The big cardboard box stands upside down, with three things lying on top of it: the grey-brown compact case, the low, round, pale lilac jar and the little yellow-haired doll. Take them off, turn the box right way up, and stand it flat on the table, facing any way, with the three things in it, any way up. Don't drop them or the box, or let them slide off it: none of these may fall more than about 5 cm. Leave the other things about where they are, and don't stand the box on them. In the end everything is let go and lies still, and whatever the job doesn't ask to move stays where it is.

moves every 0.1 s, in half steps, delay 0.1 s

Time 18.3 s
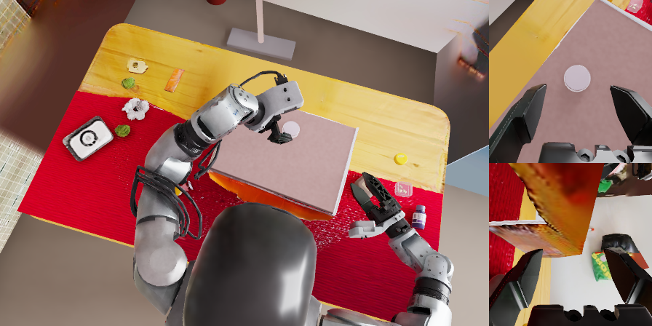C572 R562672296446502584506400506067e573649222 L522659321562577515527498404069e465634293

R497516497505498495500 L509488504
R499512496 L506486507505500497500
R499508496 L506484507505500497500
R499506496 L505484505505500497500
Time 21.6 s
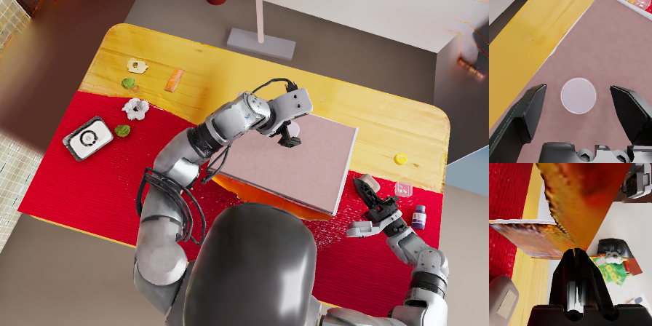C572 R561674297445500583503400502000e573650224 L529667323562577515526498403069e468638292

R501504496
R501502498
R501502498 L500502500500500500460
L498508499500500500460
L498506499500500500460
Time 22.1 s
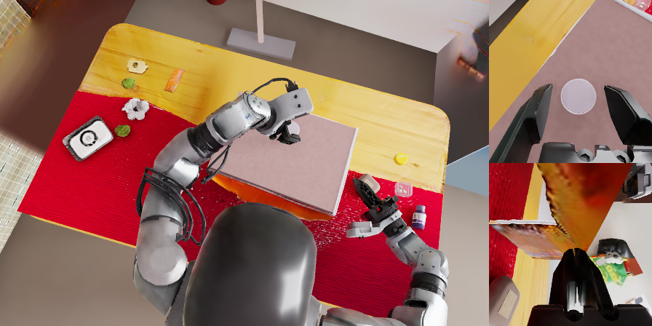C572 R561674296444501583503400503000e573650224 L529667323562577516526499403047e468638292

L498506499500500500463
L496506499498500500464
L496506499498500500464
L491480498
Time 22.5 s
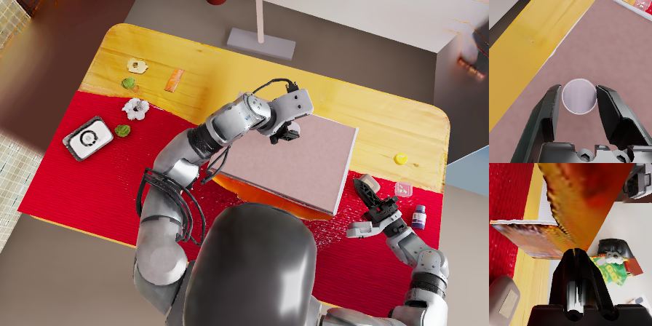C572 R561674296445501583503400503000e573650224 L529667323563576516525500403037e468638292

L485454497
L486442495
L489450490
L494474491
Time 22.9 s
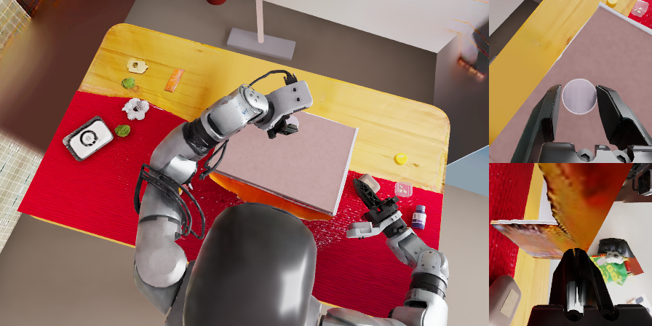C572 R562674296445501583503400503000e573650224 L527659323562576518526501403037e467634293

L495490495
L499500496
hold
hold
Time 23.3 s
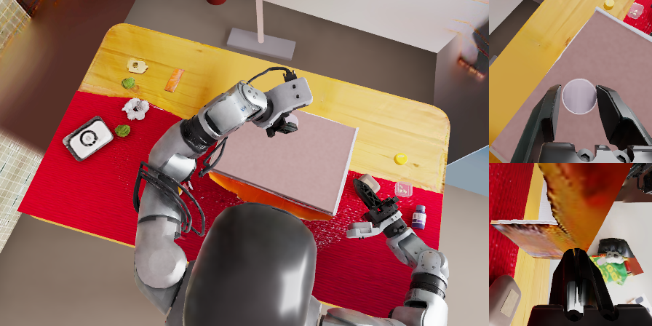C572 R562674296445501583503400503000e573650224 L526657323562577517526501403037e466632293

L459488501498498499490
L419476507
L391478507498498499490
L385488502498500499490
L387512500498500499490
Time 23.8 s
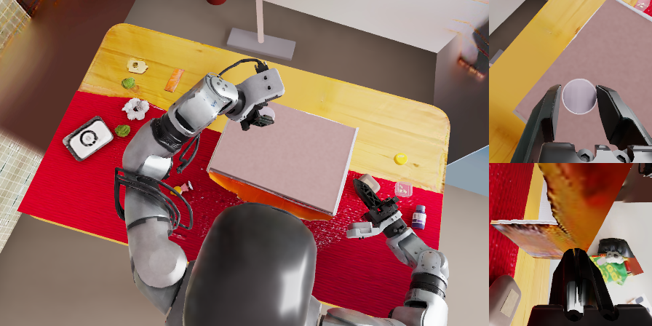C572 R562674296445501583503400503000e573650224 L511654326561577519530500405037e455630291

L386524504
L395546506499500496490
L399556509
L414572512503500493490
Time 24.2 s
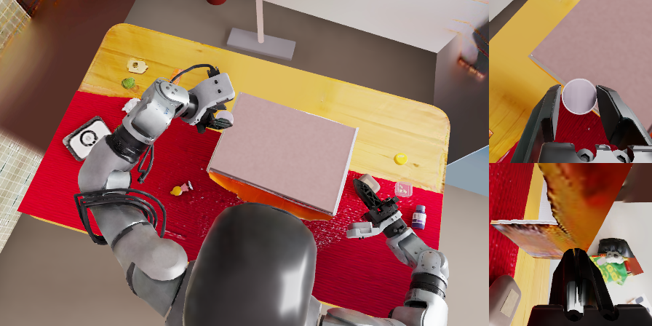C572 R562674296445501583503400503000e573650224 L489661326560578518532498405037e439631283

L416580518507498494490
L426592517507496496490
L428598519508496498490
L446590517506496499490
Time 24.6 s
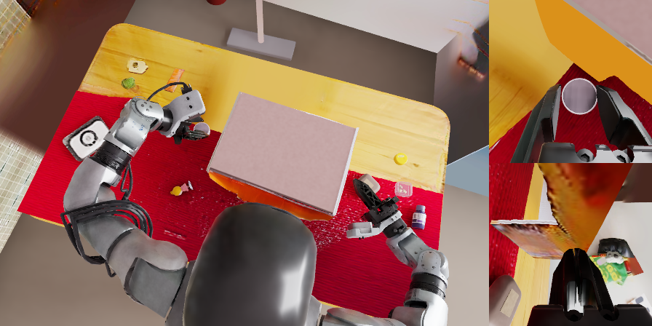C572 R562674296445501583503400503000e573650224 L476678327562576519533497406037e433636276

L456584512
L471572507
L478562503
L485548499
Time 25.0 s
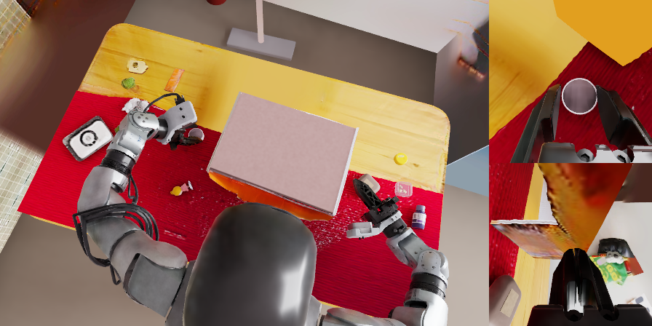C572 R562674296445501583503400503000e573650224 L471692329563574521534498406037e435643275

L487536499
L489520498
L489512498
L489508496
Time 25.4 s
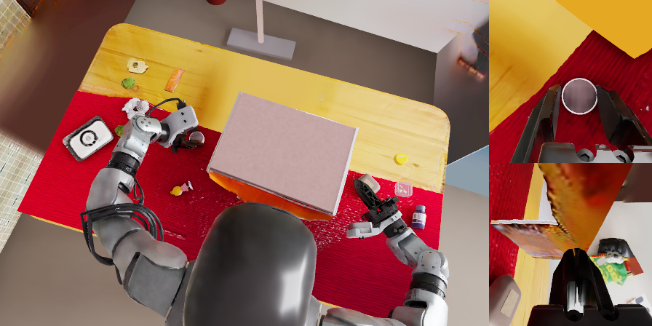C572 R562674296445501583503400503000e573650224 L471696329563575521534499406037e437646276

L491508496
L491508496
L491508496
L490508494
L490508494
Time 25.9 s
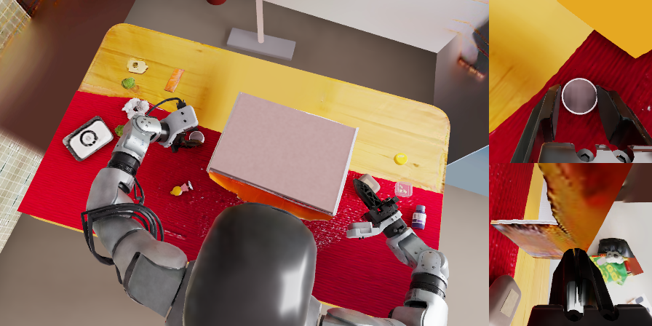C572 R562674296445501583503400503000e573650224 L471696330563575522534499406037e438646276

L490508494
L490508494
L490508494
L490508494
L490508494
L493508496497498503516
L492508494497498503516
L492506494497498503514
L493504497
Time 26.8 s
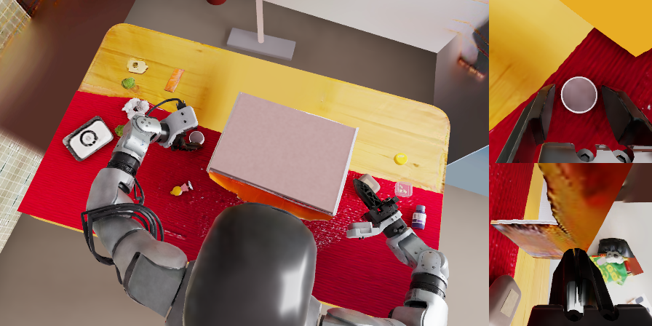C572 R562674296445501583503400503000e573650224 L470697329562575521534499406050e438646276

L493502497
L491504498
L493502497
L493502497
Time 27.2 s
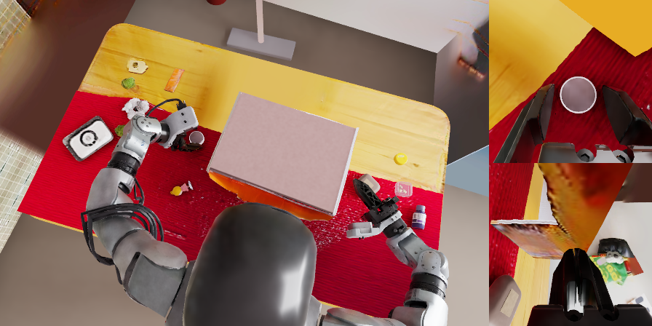C572 R562674296445501583503400503000e573650224 L470697329562575521534498406051e437646275

L493502497
L489492496515504501500
L483482496531512499500
L485470497542518494500
L494458501545520491500
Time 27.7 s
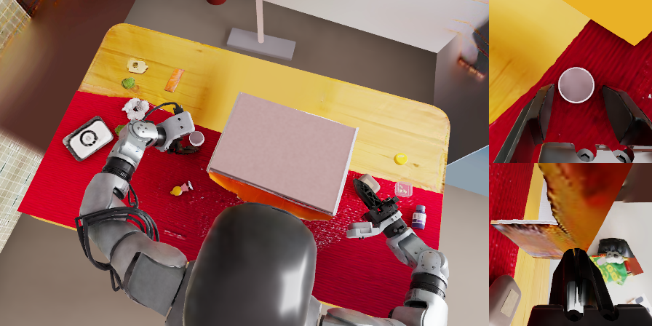C572 R562674296445501583503400503000e573650224 L468697328563574525530507405051e435645273

L496458499546518493500
L497462497546518493500
L499464494546520493500
L500466492548520495500
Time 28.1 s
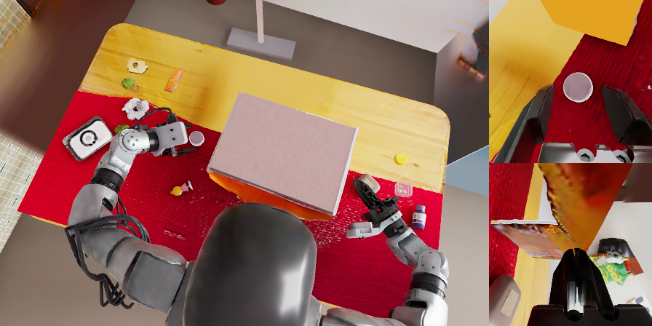C572 R562674296445501583503400503000e573650224 L468691327569563536520531407051e431645268

L502472489546518495500
L505476486544518496500
L508478484544518496500
L510482481544520496500
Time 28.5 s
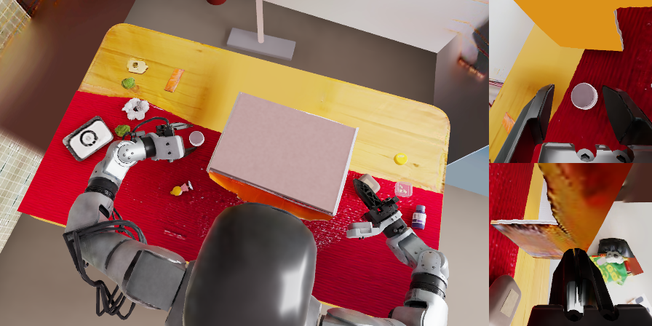C572 R562674296445501583503400503000e573650224 L469686326576549543511555417051e430646265

L510484481544520496500
L510486483542518496500
L513486485542518496500
L515488486542518496500
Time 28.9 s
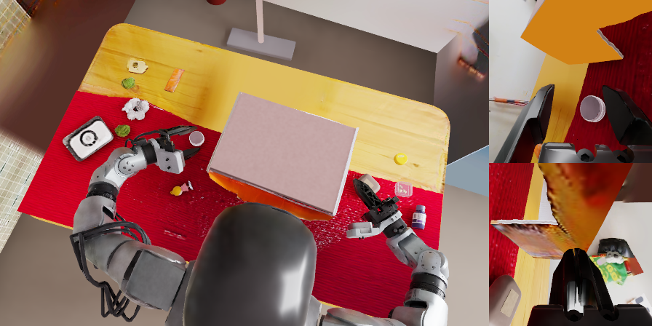C572 R562674296445501583503400503000e573650224 L472683324582534545505575434051e432650265

L514488489541518499500
L516492488541518499500
L518492490539520499500
L520496489537520500500
